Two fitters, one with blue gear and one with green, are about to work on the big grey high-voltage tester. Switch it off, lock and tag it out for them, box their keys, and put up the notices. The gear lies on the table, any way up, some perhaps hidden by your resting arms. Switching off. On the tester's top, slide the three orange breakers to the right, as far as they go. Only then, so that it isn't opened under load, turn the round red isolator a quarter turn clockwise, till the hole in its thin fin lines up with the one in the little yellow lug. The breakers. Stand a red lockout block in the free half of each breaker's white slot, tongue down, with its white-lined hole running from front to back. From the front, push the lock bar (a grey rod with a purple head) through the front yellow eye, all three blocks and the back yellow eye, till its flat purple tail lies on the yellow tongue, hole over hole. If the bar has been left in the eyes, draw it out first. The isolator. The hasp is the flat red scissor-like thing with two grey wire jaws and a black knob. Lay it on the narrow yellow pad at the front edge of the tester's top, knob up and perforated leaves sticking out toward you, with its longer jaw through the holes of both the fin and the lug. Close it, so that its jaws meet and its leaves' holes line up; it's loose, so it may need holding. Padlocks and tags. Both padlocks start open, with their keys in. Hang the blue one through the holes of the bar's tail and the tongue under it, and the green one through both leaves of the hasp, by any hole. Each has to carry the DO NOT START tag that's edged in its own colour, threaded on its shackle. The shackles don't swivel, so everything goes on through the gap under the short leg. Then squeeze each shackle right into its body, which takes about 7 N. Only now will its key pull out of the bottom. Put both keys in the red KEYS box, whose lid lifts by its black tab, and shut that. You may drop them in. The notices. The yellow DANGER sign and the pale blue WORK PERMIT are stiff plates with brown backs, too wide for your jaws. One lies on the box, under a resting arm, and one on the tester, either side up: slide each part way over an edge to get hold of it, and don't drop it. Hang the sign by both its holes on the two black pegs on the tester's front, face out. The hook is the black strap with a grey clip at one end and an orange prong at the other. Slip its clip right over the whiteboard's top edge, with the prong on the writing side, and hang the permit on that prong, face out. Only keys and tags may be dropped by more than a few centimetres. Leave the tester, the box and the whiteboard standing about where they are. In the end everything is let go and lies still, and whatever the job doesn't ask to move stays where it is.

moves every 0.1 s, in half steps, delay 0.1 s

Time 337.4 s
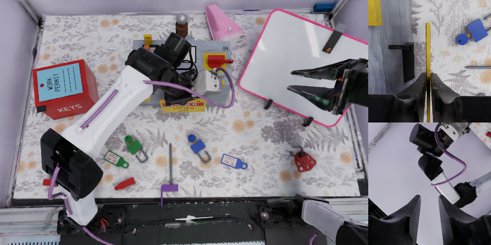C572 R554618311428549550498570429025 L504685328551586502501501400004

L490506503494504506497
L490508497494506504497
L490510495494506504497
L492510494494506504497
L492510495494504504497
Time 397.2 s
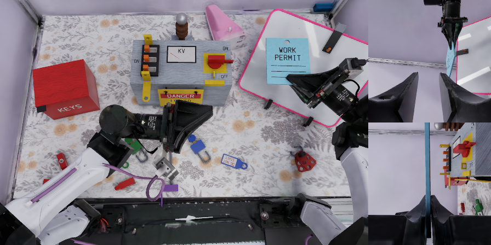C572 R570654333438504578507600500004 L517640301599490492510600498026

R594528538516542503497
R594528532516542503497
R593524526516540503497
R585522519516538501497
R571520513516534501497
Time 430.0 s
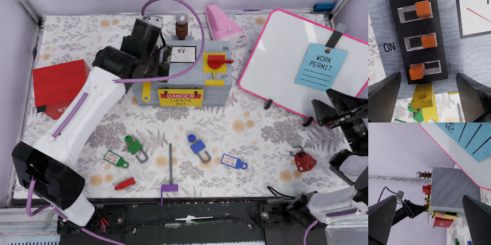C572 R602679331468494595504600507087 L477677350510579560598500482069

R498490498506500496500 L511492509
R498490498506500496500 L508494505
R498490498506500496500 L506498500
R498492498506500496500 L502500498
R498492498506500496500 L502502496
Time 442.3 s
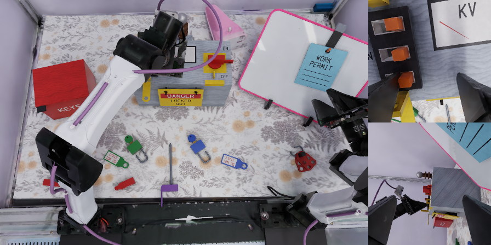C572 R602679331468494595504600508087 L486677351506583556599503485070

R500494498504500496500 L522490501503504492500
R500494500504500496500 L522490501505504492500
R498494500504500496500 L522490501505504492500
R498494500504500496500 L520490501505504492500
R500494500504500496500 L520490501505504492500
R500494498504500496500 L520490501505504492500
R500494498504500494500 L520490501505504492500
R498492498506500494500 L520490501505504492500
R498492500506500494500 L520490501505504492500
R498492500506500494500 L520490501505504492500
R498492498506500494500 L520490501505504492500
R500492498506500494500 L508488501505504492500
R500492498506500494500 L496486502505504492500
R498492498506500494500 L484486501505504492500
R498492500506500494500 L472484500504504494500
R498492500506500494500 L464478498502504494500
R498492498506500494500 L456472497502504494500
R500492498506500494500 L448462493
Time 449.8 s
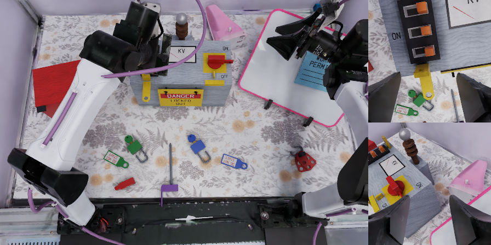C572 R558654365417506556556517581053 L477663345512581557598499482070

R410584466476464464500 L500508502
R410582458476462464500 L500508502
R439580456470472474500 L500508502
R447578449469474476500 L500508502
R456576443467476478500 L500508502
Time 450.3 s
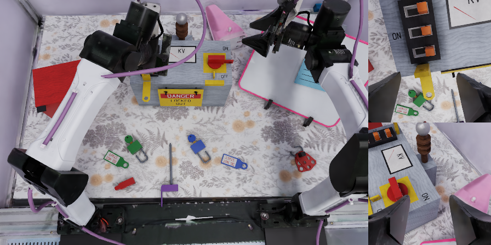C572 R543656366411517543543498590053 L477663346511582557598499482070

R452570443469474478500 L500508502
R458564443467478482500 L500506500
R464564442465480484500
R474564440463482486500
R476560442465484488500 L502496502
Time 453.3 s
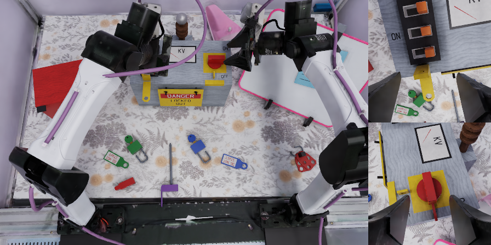C572 R530665356409535521522500598053 L477664346511582556598499482070

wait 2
R492508503
R482518505
R474528504
R474536506
R480540507
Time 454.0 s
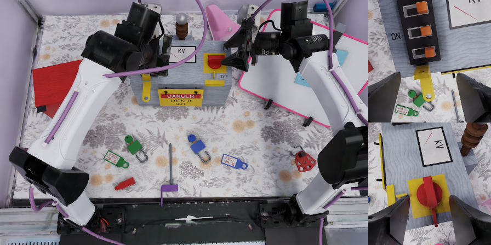C572 R527667355408534519520499598053 L477664346511582556598499482070

R487534511498506500500
R491530511498508500500
R493526512500508498500
R491528511500508498500
R491528513500508496500
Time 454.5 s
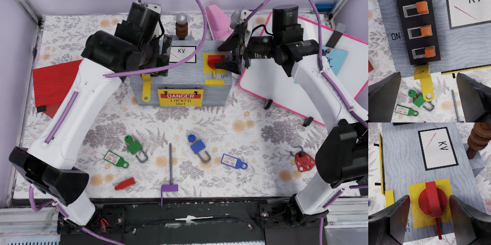C572 R524670356407533518519499598053 L477664346511582556598499482070

R493530514498508496500
R497528512498508496500
R503524510498508496500
R505520508498508496500
R505516508498508496500
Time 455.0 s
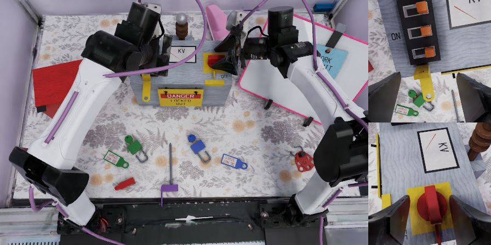C572 R523672356407533518519499598053 L477664346511582556598499482070

R505516508498508496500
R505516508498508496500
R506516506498508496500
R504510504498506498500
R502504502
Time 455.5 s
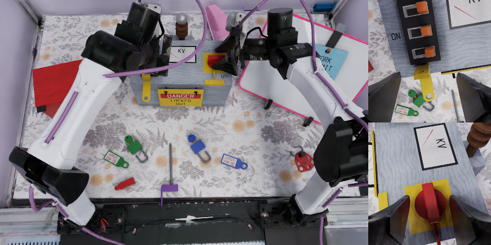C572 R523674357408534520522500598053 L477664346511582556598499482070

hold
R500496500
R500496498
R498496498
R498496498
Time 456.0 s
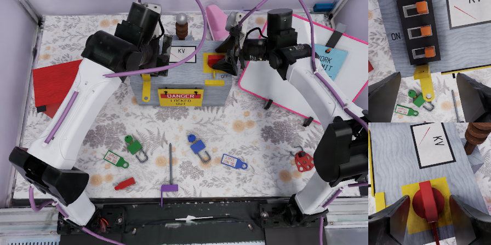C572 R523674357409535521523500597053 L477664346511582556598499482070

R500496498
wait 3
R500496498500498500460
R500496498500498500460
R500498498500498500464
R500496498500498500490
R500496500500500500492
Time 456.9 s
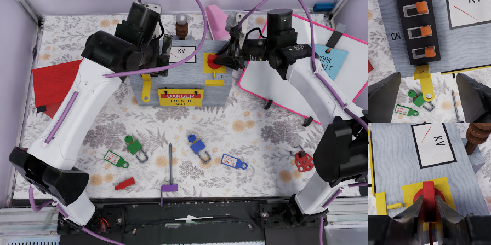C572 R523674357409535521523500597014 L477664346511582556598499482070

R500496500500500500493
R500496500500500500493
R500496500500506500490
R500496500500512500490
R500498502500524500490
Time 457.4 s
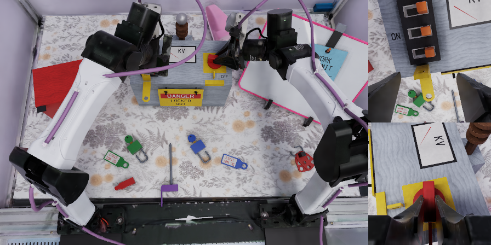C572 R523674357409535521523500597014 L477664346511582556598499482070

R500496502500538500490
R502496504500548502490
R502496506500554502490
R502496506500558502490
R504496506500560502490
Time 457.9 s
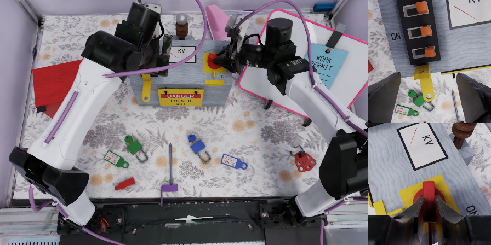C572 R523674358417535543546500589014 L477664346511582556598499482070

R504496506500560502490
R504496504500560502490
R506496504500560502490
R506496504502562502490
R506496504502562502490
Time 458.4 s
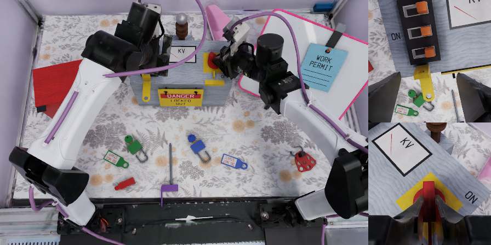C572 R524674358436536568573500569014 L477664346511582556598499482070

R506496504504562502490
R506496504504562504490
R508496505504560504490
R508496503506560502490
R508496503506560502490
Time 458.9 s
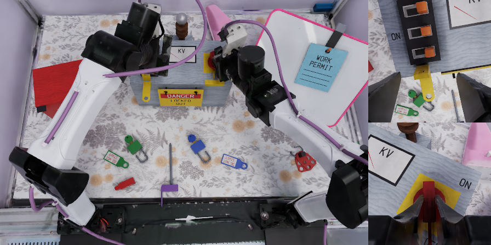C572 R524674358463537585592500540014 L477664346511582556598499482070

R508496503506562502490
R508496503504562502490
R508496503504558502490
R508496501504554500490
R506496500504544500490
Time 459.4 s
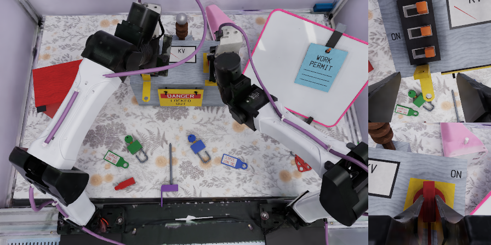C572 R525674359492536593600500509014 L477664346511582556598499482070

R504496500504536500490
R502496500504524500490
R502496500504514500490
R500496500504510500490
R500496500504508500490
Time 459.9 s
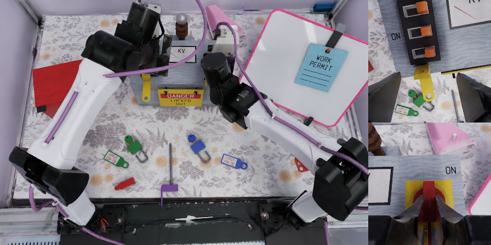C572 R525674359502536593600500498014 L477664346511582556598499482070

R502496500504510500490
R502496500504508500490
R502496500504508500490
R500496500504506500490
R500496500
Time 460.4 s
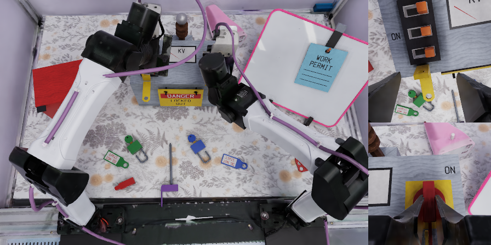C572 R525674359505536593600499495014 L477664346511582556598499482070

R500496500
R500496500
R500496500
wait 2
R500496500
R502496500
hold
R500496500502500502516 L499494482500504502488
R500496500502500502516 L498490466502510504488
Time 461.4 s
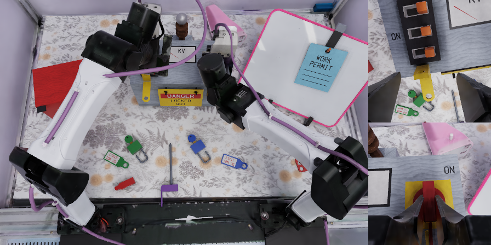C572 R525674358506535593600499494015 L478664346511582556598499482067

R501486492502500500515 L500498438497520510491
R507480486 L498504412493528516500
R511480487 L495500418495526514500
R510466477 L493512417491528515500
R512458471494496500500 L491532419485528517500
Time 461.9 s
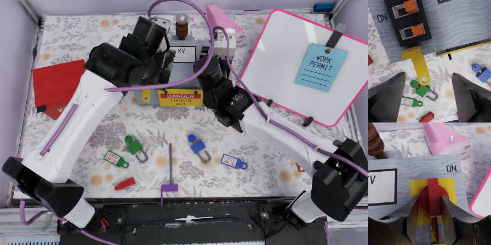C572 R524671356508532594600501491029 L480665335513584552595504470058

R512458471494496498500 L489544421483528517500
R535454492498502500500 L489552415479530519500
R561456514500508502500 L490550411479532517500
R573464525500510502500 L489540417481530515500
R584484533494514498500 L488544413479530515500
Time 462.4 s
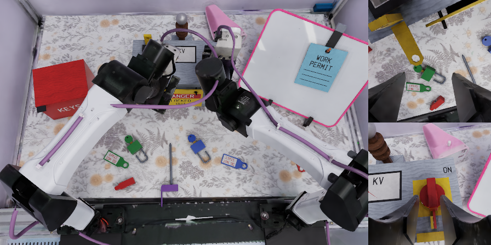C572 R525664354509530595599504490029 L479674323510590542589510456058

R590502536492516495500 L486548413477530515500
R580514531488514493500 L483548417477528513500
R569522524486510493500 L482550413475530514500
R555528518487506491500 L480552413473530514500
R543530513486502493500 L477548416475528514500
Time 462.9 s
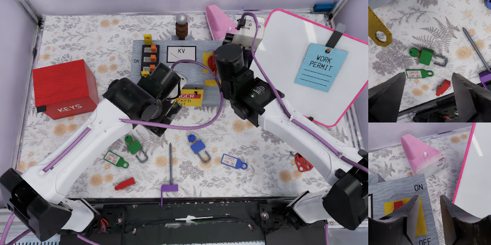C572 R539663360521530593597504477029 L478684309506596528579513440058

R531528510486500493500 L474550412473528514500
R524528508486498493500 L468550410473530514500
R518526505486496493500 L467546414473528514500
R516526505486496493500 L464544409471528514500
R516526505486496493500 L462544409471530514500
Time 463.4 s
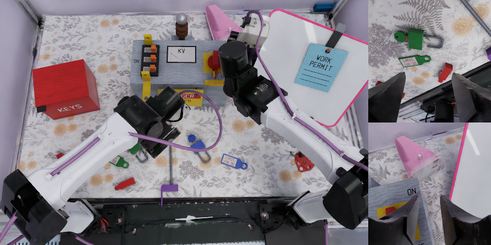C572 R541663360522530593597504475029 L474692298500599516569512428058

R512524505488494493500 L460540411471528514500
R502518502490494495500 L454542409471528516500
R494510500494492498500 L452542411471528516500
R492504499498494498500 L449542413471526516500
R494498502 L455540423473522512500
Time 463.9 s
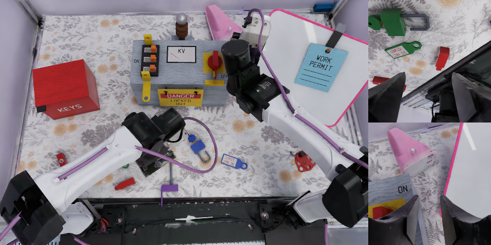C572 R543667361522535591597500477029 L468702284490599502554507416058

R498496502 L462536437477518509500
R498496502 L467534448480514507500
R500496502 L471530454484512505500
R500496502 L476526460486510503500
R500496502 L480518467488508501500
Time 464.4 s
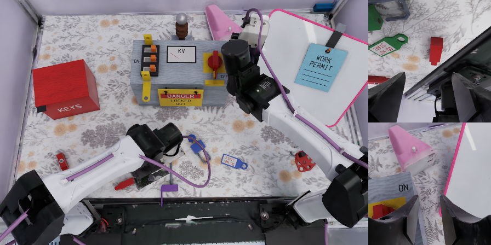C572 R543667361521535591597499478029 L464708277484599495548503412058

R500496502 L484516471488506499500
L486518475490504499500
L486522475490504499500
L484524475490502501500
L484524475490502501500
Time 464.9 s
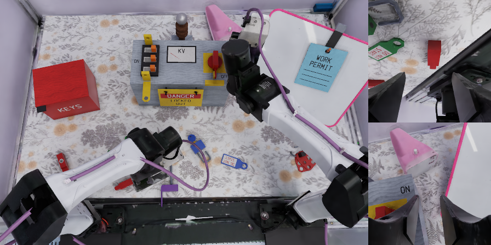C572 R543666361521534592597500478029 L463710277485599495546503411058

L486518475490502501500
R502502498 L486514475490502501500
R502502498 L486510475490502501500
L484508475488502503500
R504502498 L482508473488502503500
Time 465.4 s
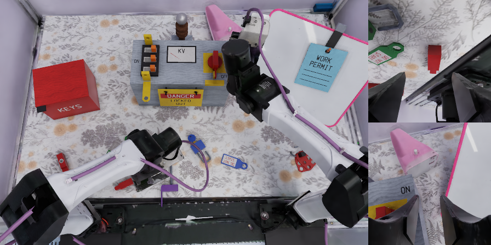C572 R543666361521534592597500478029 L464712277486599496546503411058

R502502498 L482508473488502503500
R502502498 L483506477490502503500
L489502483492502501500
R502502498 L495496492
L494496494
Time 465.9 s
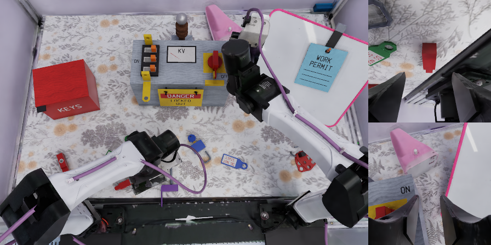C572 R543666361521534592597500478029 L462713274485598491545499411058

L496496498
L496498500
hold
hold
hold
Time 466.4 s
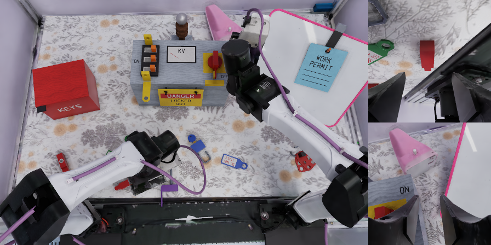C572 R543666361522534592597500477029 L462713273484598490545498411058

hold
hold
L498514500
L496530500
L496540500502500502500
L502544506
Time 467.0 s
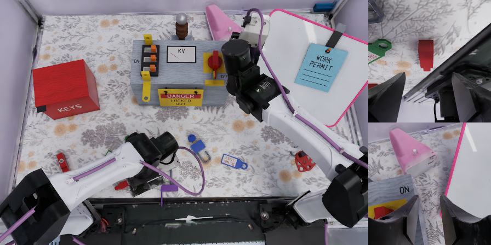C572 R543666361522534592597500477029 L460715272483598489545498411058

L505538510
L505536512
L505532510
L505530510
L505530510
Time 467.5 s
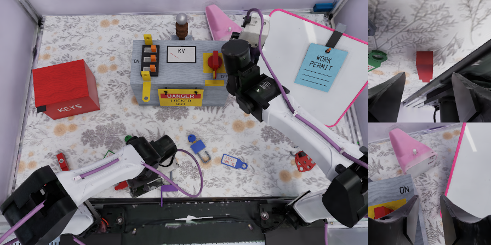C572 R543666361522534592597500477029 L460720272484598490545498411058

L505530510
L503528510
L503522508
L503516508
L503512510
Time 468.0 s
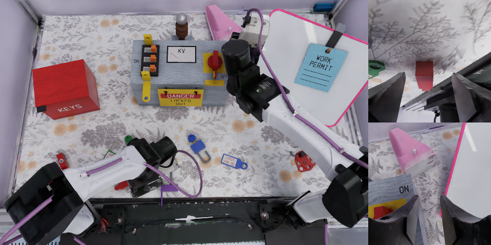C572 R543666361522534591597500477029 L460723272484598490545498410058

L501512508
L501512508
L502510506
L500506506
L500502504
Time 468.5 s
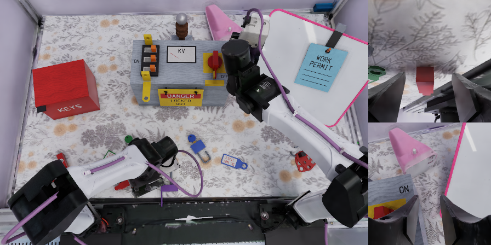C572 R543666361522534591597500477029 L460724272484598490545498410058

hold
hold
hold
hold
L498498500498500502460
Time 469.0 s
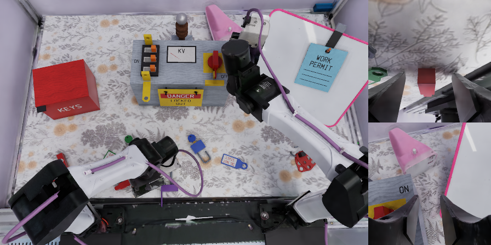C572 R543666361522534591597500477029 L460724273484598491544499410058

L498500500498500502460
L498498500498500500462
L500498500500502500489
L502498500500502500490
L502498498500502500490
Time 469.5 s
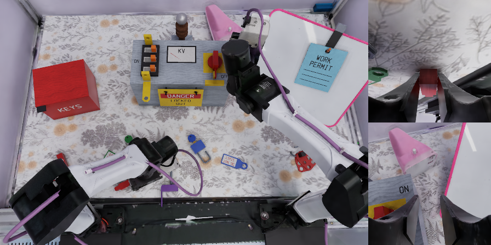C572 R543666361522534591597500477029 L460724273483598491544499410020

L502498498500500500490
L502480498
L500462500
L502438500
L508416505
L527426514507496482490
L537444518510492473490
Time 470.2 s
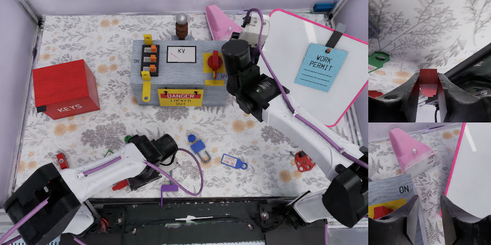C572 R543666361522534591597500477029 L461716273484598491544499410020

L550466525512490463490
L566474532515486453490
L583478543518486443490
L593478550522486437490
L597478554522486435490
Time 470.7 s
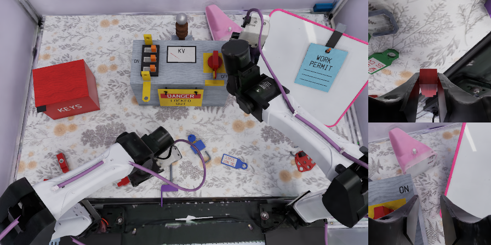C572 R543666361522534591597500477029 L467712278504600498549497413020

L597478554522488435490
L591478554522488437490
L589476556522490437490
L588468562524490435490
L588462568526492434490
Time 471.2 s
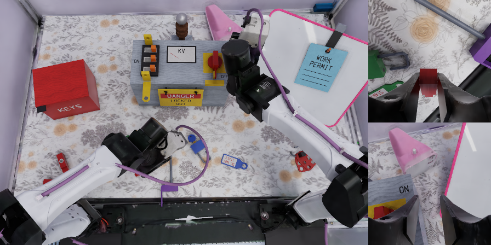C572 R543666361522534591597500477029 L478711286532594511552492415020

L583456573528494432490
L579452577531494430490
L569446581535496430490
L563442580539498430490
L555434580543500431490
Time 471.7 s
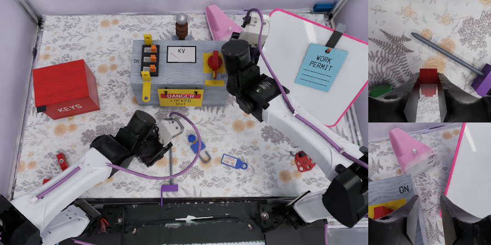C572 R543666361522534591597500477029 L485710297556579525555487417020

L551426579546502433490
L541418577550506435490
L535410572554508435490
L516414567558508438490
L500420560560508442490
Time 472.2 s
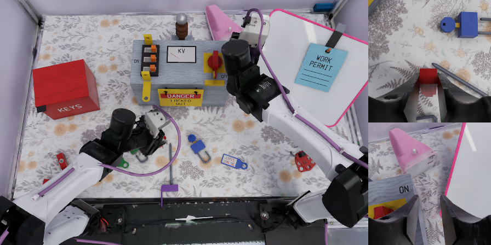C572 R543666361522534591597500477029 L485707308573555540554488417020

L496432560557506450490
L500442556551506457490
L507448551544508465490
L507448543540508468490
L508444537536508472490
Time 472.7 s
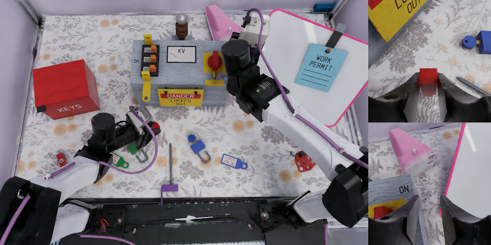C572 R543666361522534591597500477029 L481707317579533551556493417020

L510450525529508478490
L515458513525508482490
L516468505521508485490
L514478503517508487490
L512482503515506489490
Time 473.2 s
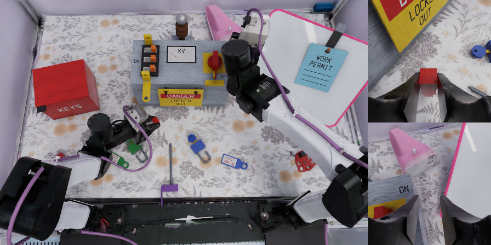C572 R543666361522534591597500477029 L481707320581525552555496417020

L512476503515506489490
L510470503513506489490
L510466501513506489490
L510466501513506491490
L510468501511506491490
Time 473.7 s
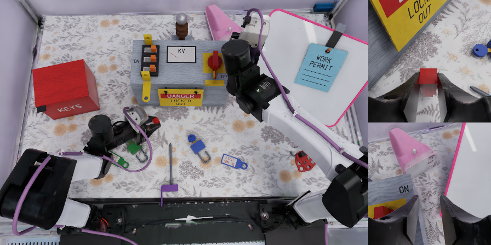C572 R543666361522534591597500477029 L481708320582524553555497416020

L510470501511506491490
L508472501511504491490
L506476500508504493490
L504484502506502496490
L502492502
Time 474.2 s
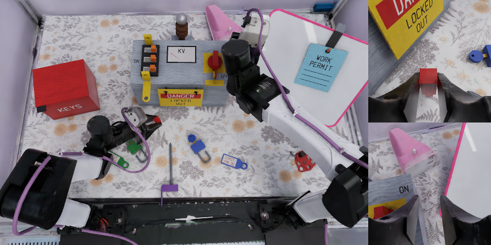C572 R543666361522534591597500477029 L482705320584519551552498415020

hold
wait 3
L500508502
L500516502
L498522504
L498520502
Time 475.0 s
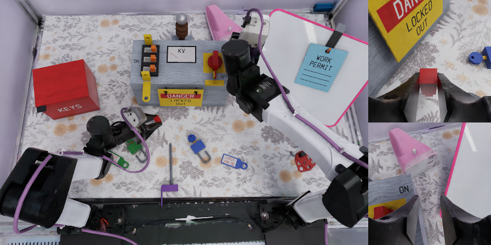C572 R543666361522534591597500477029 L482706320584518551552499415020

L498518502
L498516502
L498522500
L498520498
L496512498
